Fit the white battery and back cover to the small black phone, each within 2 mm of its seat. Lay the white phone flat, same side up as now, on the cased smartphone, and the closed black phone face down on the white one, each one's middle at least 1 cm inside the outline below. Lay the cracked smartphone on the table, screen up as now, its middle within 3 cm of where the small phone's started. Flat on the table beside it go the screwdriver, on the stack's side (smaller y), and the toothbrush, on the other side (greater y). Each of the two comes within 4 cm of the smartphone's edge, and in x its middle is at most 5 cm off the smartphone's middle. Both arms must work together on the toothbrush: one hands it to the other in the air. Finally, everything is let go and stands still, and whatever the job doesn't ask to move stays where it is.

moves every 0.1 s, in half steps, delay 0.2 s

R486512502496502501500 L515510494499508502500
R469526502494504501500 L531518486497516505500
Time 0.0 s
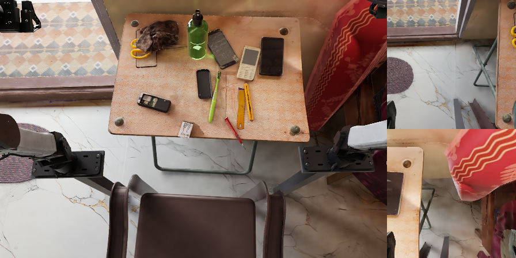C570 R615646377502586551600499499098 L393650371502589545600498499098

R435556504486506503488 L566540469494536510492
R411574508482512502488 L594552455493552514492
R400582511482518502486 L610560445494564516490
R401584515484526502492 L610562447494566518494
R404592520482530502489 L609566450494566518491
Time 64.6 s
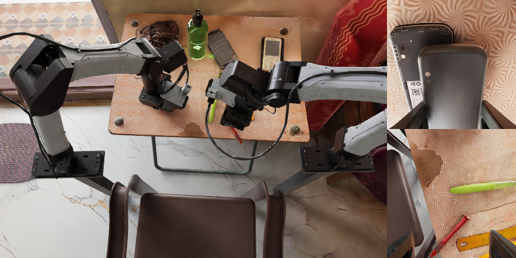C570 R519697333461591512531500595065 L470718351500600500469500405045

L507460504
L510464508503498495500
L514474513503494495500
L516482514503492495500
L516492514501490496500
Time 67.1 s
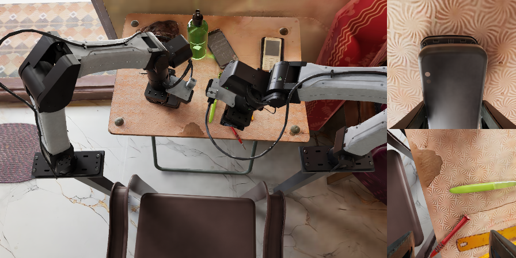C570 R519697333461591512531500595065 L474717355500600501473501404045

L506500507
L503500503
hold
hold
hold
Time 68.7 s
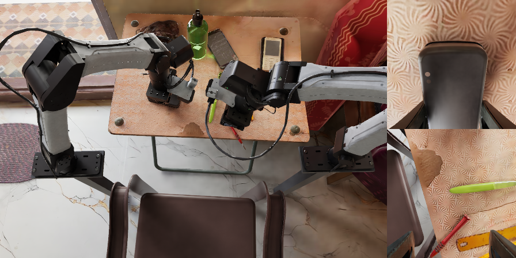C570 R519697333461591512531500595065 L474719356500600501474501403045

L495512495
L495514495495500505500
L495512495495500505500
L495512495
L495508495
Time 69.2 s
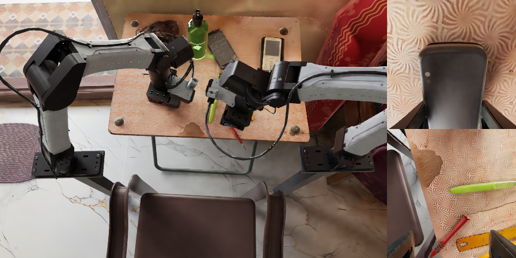C570 R519697333461591512531500595065 L475720356500600500474500403045

L495504495
L495504495
L495504495
L495504495
L495504495
L495504495
L495504495
L495504495
L495504495
L495504495
L495504495
L495504495
L495504495
L497504495
L497504495
L497504495
L495504495
L497504495
L497502495
L497504495
L497502495
L497502495
L497502495
L497504495
L495504495
L495506495
L494510493
L492512494
L492516492500500500500
L490520492
L489522490
L487526489
L487528489
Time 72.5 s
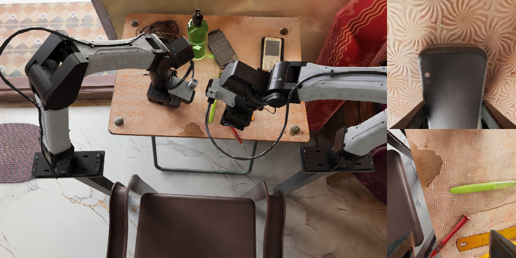C570 R519697333461591512531500595065 L474721356500600500474500403045

L484532487
L484536487
L500500500500500500500
hold
hold
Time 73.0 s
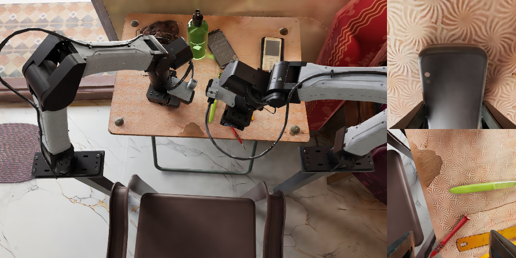C570 R519697333461591512531500595065 L474721356501600502474502403045

hold
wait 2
L500498500
L500498500500500500520
L500498500500500500520
L502496501501500498512
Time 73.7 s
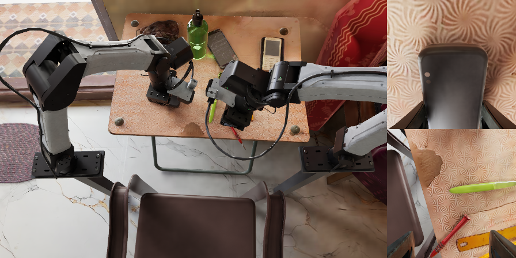C570 R519697333461591512531500595065 L474721356501600501474501403049

L508488506505500495500
L510486508506500492500
L510486508506500492500
L510478508506500492500
L510470508506500492500
L510448508506500492500
L510428508506500492500
R493502504 L501408506506498484496
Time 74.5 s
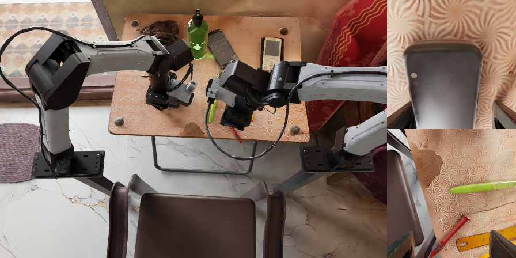C570 R519697333461591512531500595065 L473723355497600499474498403064

R485502508 L495394503506496476500
R447510528500498500500 L462388489504494458494
R413514547 L436396475499492447494
R385520560500494502500 L412406461496492435494
R376524563501492504500 L418408461499492424494
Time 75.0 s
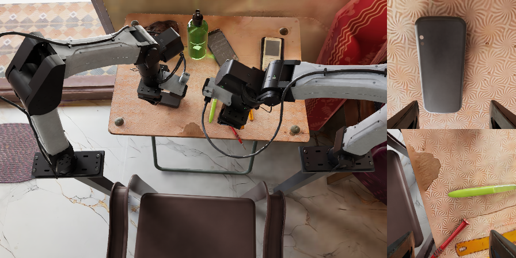C570 R516698335462592512531500595065 L467711353505600496479497402058

R373522561501490504500 L422410460500494418494
R373520559501490506500 L424408460501498415494
R384522554501490504500 L423408456501502415494
R398528546498490500500 L420412444502506417494
R426536533497490497500 L458434449507514436494
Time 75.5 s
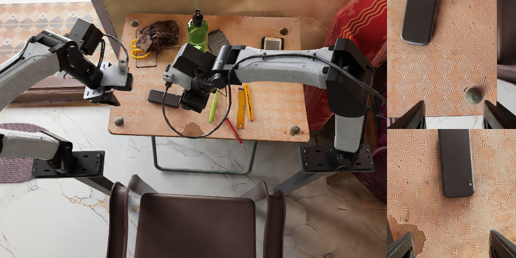C570 R490704349461591513530499595065 L442697346545589495497496400048

R448544522497492495500 L497452457512520458494
R475550506496494493500 L527466466514526476494
R484552500495494495500 L520476482514516484500
R491536496495496497500 L515480492514510490500
R491520496 L512484497515508492500
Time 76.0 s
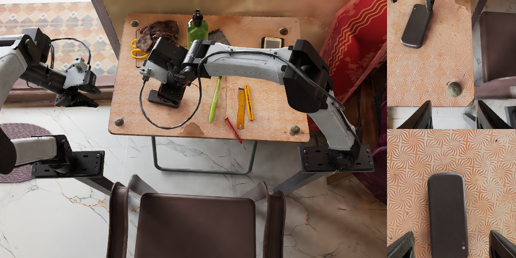C570 R476711357460591513528499596065 L432689340568573492496493400037

R491506498 L510486498513506493500
R489502499 L508486498513506493500
R491502498 L508486498513504495500
R491502498 L508486500513504495500
R491502498 L508486500513504495500
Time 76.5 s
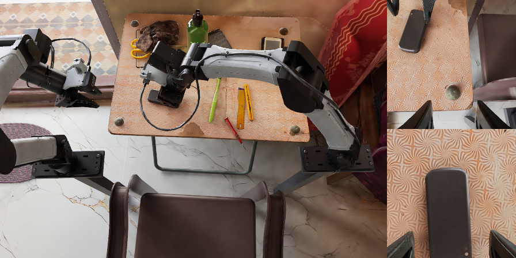C570 R476714356462592512527499596065 L433689339569572491494494400037

R491502498 L508486500513504495500
R491502498 L508486500513504495500
R493504498 L508486500513504495500
R493504498 L508486500513504495500
R493504498 L508486500513504495500
R493504498 L506488500511502495500
R493504498 L504494501507502496500
R493504498
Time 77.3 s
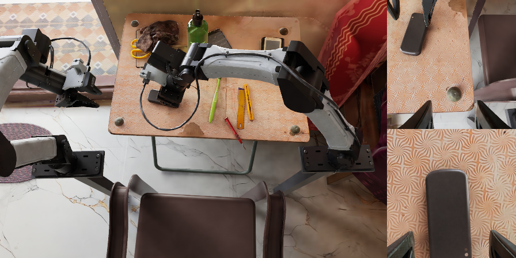C570 R475714356462592512527499596065 L433688339570572493493497400037

R494504500
R496504499
R498504500
hold
hold
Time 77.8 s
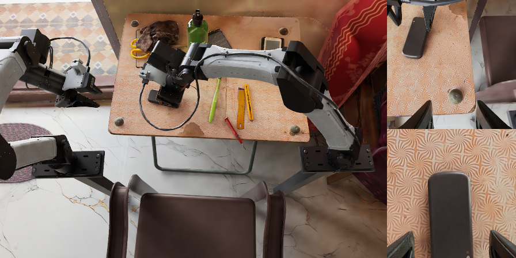C570 R475714356461591511527500596065 L434687339570571493492499400037

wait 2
R498504500
R498506500500498500500
R496508501
R494508501500496500500
R494514501
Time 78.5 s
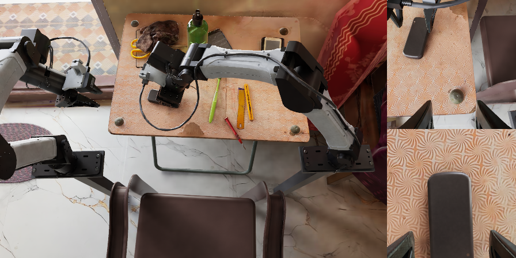C570 R474715356461591510526500597065 L434687339570571494492500400037

R494516501
R496522499
R498526500
R500530498
R505534497
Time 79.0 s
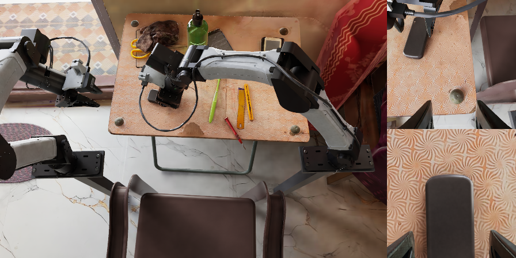C570 R473718357460591510524500597065 L434687339570571494492500400037

R511538495
R515538492
R513530493
R511522493
R509518496499498496494
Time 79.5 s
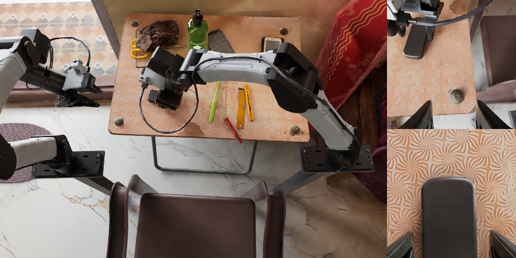C570 R473721357459591510524500597065 L434687339570571494492500400037

R511518495499498496494
R511516495499498496488
R511512495499500496488
R511512495499500496488
R514512497499500494488
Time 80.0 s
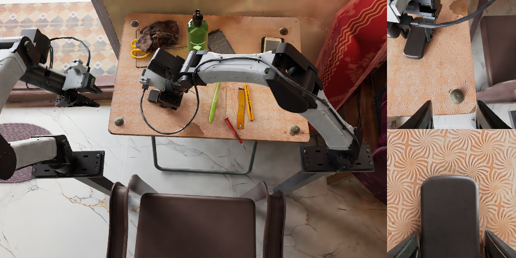C570 R473722357459590510523500597053 L434687339570571494492500400037

R514512497499500494488
R513512495499500494488
R513512495499500494494
R514512497499500494494
R514502497499500494494
